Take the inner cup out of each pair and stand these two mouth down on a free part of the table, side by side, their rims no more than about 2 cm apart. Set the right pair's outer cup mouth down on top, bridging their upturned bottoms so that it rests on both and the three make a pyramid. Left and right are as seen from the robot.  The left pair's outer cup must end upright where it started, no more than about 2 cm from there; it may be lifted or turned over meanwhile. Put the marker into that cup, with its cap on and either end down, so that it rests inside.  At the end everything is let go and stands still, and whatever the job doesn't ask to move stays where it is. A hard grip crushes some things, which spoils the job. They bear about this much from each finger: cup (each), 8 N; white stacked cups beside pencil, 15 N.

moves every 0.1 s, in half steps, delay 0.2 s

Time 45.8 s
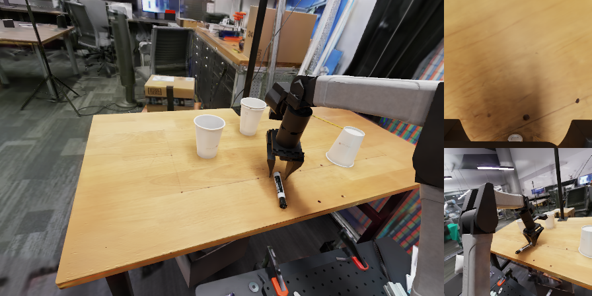C534 R550602366503597522600499492040

R500498500500500500493
R500498500500500500487
R500498500500500500487
R500498500500500500487
R500498500500500500491
R500498500500500500494
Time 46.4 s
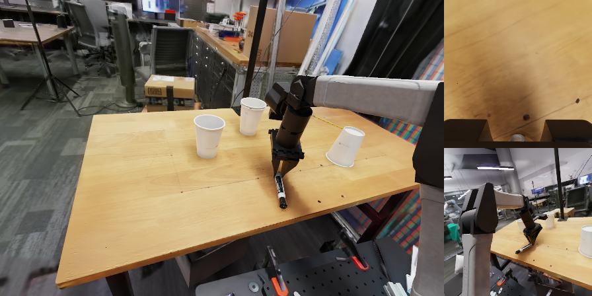C534 R550602366503597522600499492016

R500498500500500500491
R500498500500500500491
R500498500500500500495
R500498500500500500495
R500478500500500500495
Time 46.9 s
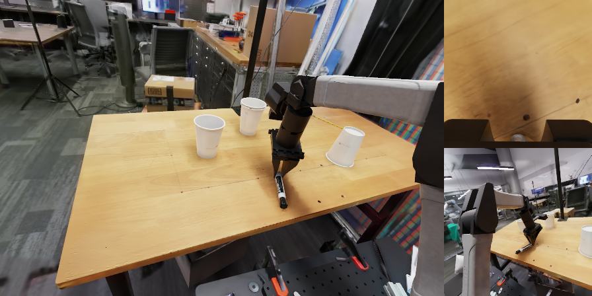C534 R550602366503597522600499492015

R498460501
R493424504514494503490
R487398506524486508490
R476370508542474514490
R464334513559466519490
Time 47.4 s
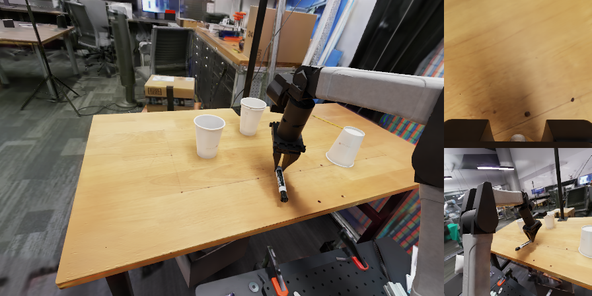C534 R549597367502597525600500493015

R440314526575460526490
R423312539582456529490
R411332554584456528490
R403352561583456526490
R396370563584456528490
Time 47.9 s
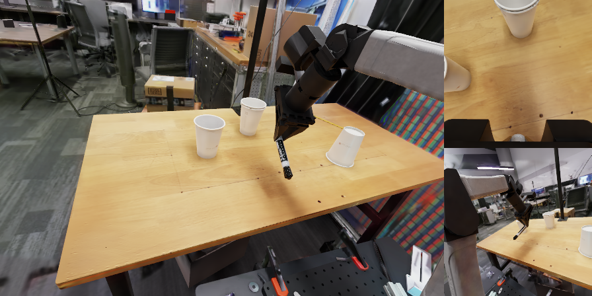C534 R541571369482583554598511516015

R392376561584456528490
R387384557583456531490
R382384557587456533490
R381390556584456532490
R381394551581458532490
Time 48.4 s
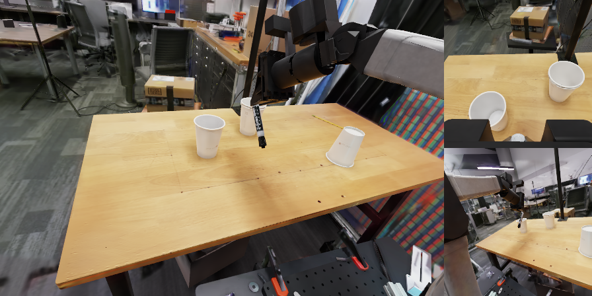C534 R523555380456549575588510546015

R373410557562470527490
R365446559542482518490
R383500547521490508490
R413532531513496506490
R460550511509500506490
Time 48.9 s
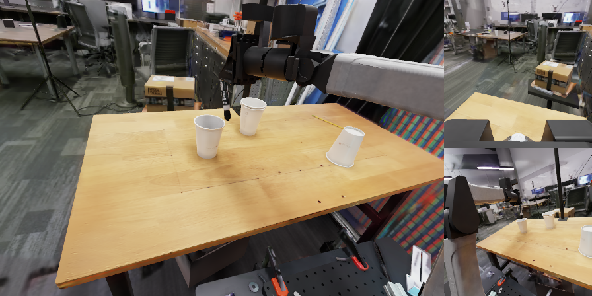C534 R500545392436515575576501565015

R485554507510502508490
R499564503509504506490
R502564499509504506490
R502546499510502508490
R500532500511502510490
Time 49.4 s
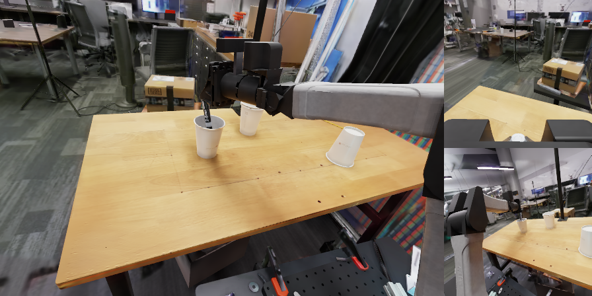C534 R492562393434516573574500567015

R498520501511502510490
R498520501510502508490
R498522501509502506490
R498528501506502506490
R498522501
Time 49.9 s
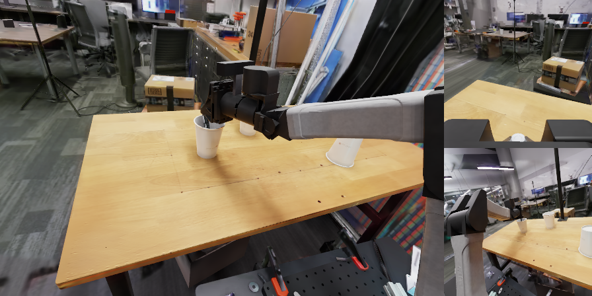C534 R493570392434513574574500567015

R498514501
R498504501
hold
hold
R500506500
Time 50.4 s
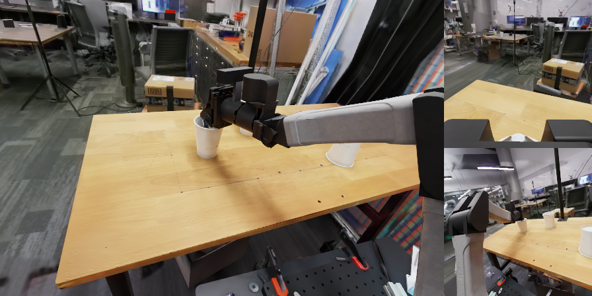C534 R493573392434511574574500567015

R502508499
R502506499
R499506498
hold
hold
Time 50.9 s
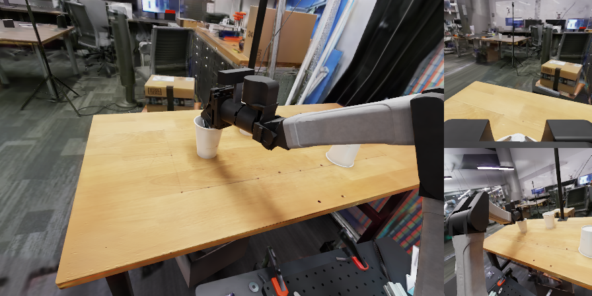C534 R494573393434510575575500566015

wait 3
R500500500499500498534
R500500500499500498534
R500498500499500498529
R500498500499500498508
hold
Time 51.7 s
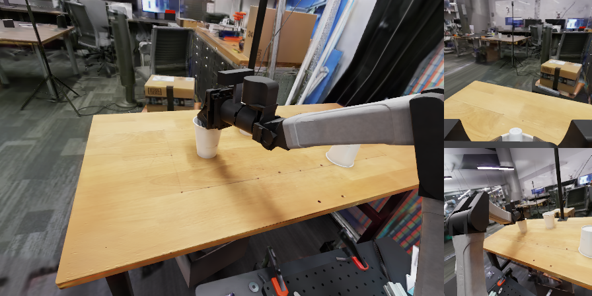C534 R494573393435510575575500566045

hold
R500496500
R498494501
R502480499
R504468495
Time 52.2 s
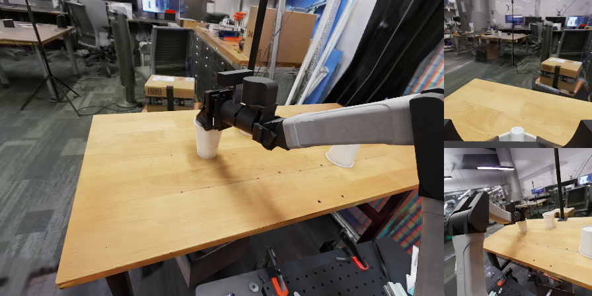C534 R494574393435512575575500566048

R517450497
R529434498
R570424522506506506500
R610414547510512508500
R643436559515520509500
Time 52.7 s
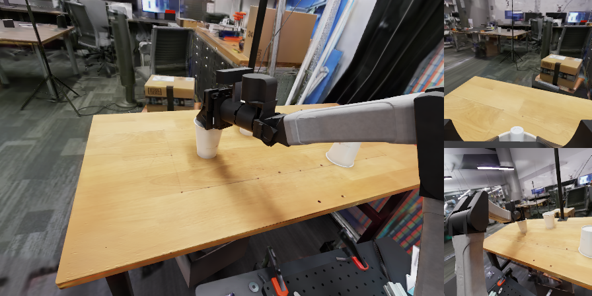C534 R495574393435515575575500566048

R659472554515524509500
R646524529514524508526
R628552516514520508526
R605558509517520508516
R589546510522518509500
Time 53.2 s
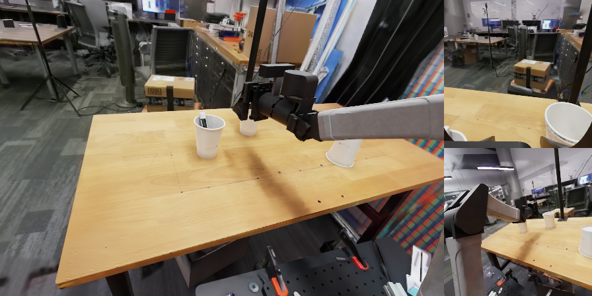C534 R524572404449510586586500551067

R566534515526518512500
R556542521526520512500
R540552522520514509500
R531552519514510508500
R519536519513506506500
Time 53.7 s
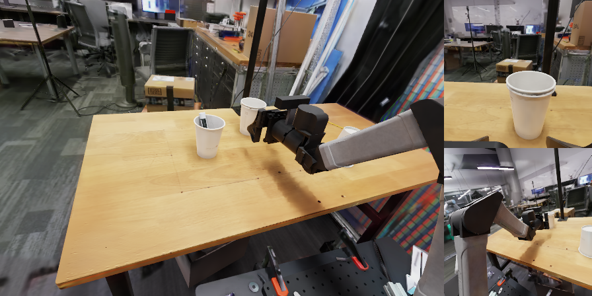C534 R538588407459504591591500541074

R513522518513504506500
R509506511512502504500
R506492506509502504500
R508480505509502504500
R508476505509500504500
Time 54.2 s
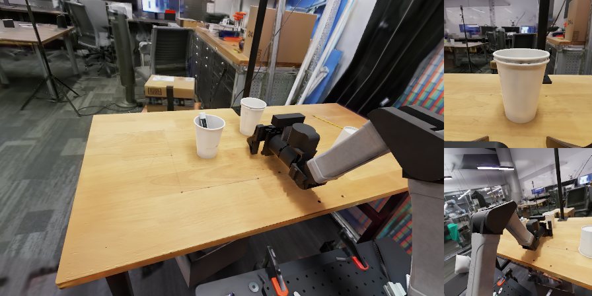C534 R540599410462502592592500538074

R507478503509500504500
R507480503508500505500
R506484501507500503500
R504490500
R501496497
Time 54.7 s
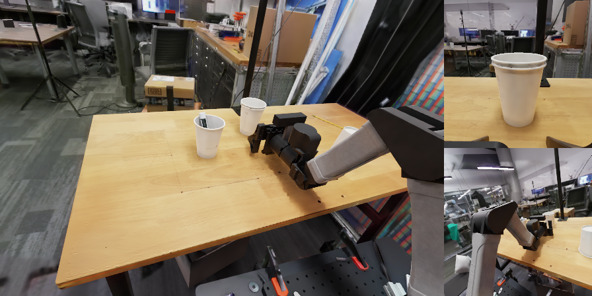C534 R541597411463499593593500537074

hold
R500502496
R500502496
R500504496
R500504496
R501502497
hold
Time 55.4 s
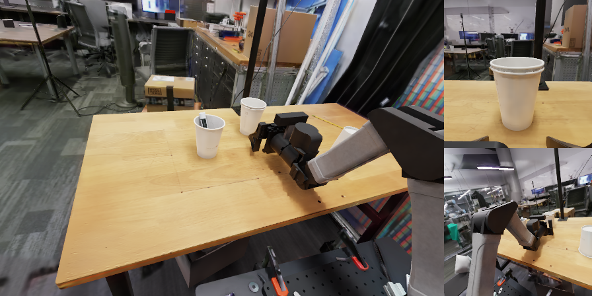C534 R541596411463497593593500537074

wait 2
R490502525
R479506553
R472506572
R470520573
R477538557491500496500
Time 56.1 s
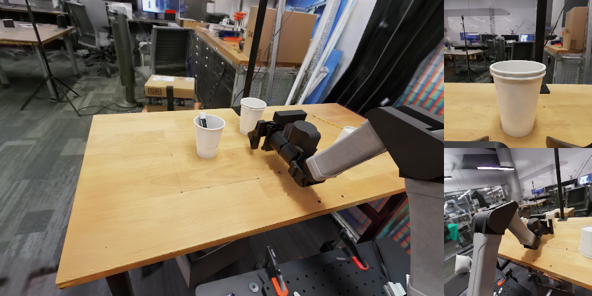C534 R540594414462495593593500538074

R486544537490502495500
R489542531491502496500
R489536528491500496500
R487530532493500497500
R489528531493500497500
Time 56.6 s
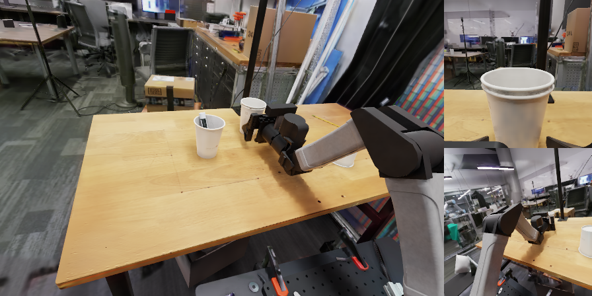C534 R536594423462494592593500538074

R489528528493502497500
R490532525493502497500
R492532524493502497500
R492534524493502497500
R493532519493500497500
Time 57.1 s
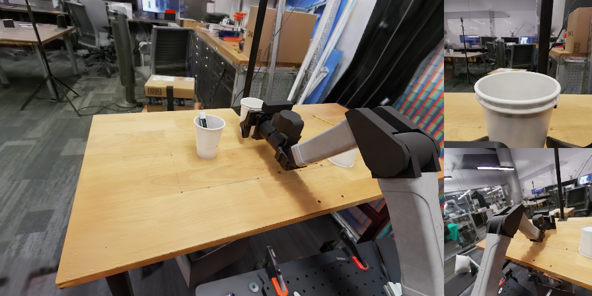C534 R534594428462494592593500538074

R494532513493500497500
R496530509493502497500
R496530509493502497500
R496528509493502497500
R497526507493500497500
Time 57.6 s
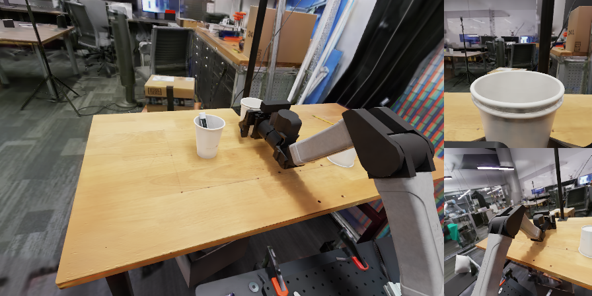C534 R533595429462495592593500538074

R499520503
R498508501
hold
R501492502
R500494500
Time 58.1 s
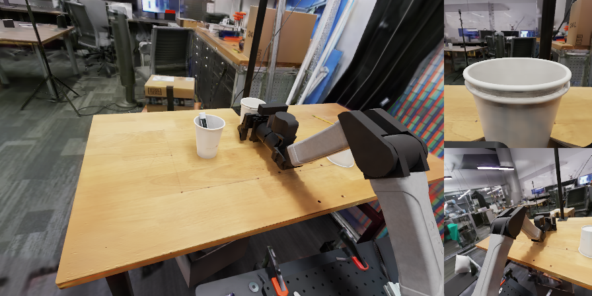C534 R533599430462499593593500538074

hold
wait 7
R500496500501500502495
R500496500501500502495
R500498500501500502495
hold
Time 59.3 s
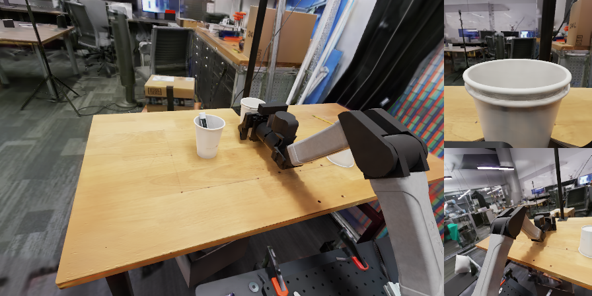C534 R533599430462499593593500538069

R500498500501500502495
hold
hold
hold
R500502500500500500495
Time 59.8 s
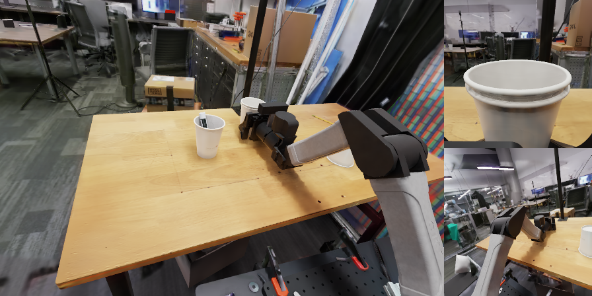C534 R533598430462498593593500538065

R500502500500500500495
R502502499500500500495
R502502499500500500509
hold
R501486497
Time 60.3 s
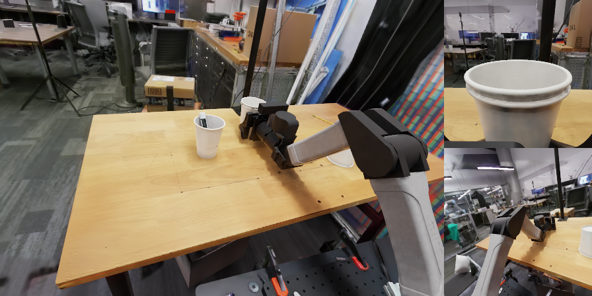C534 R533598430462497593593500538063

R501470494
R504448483492504503500
R507424474484506505500
R512404452467512516500
R514388437455520526500
R519404415443530533500
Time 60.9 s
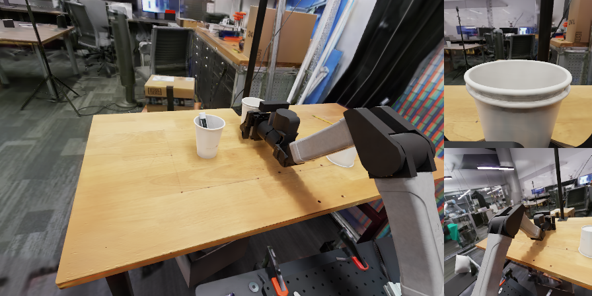C534 R534596429464503593593502536063

R519436396434536537500
R523478382427542539500
R529504373426546540500
R540516368428550543500
R544516364433554547500
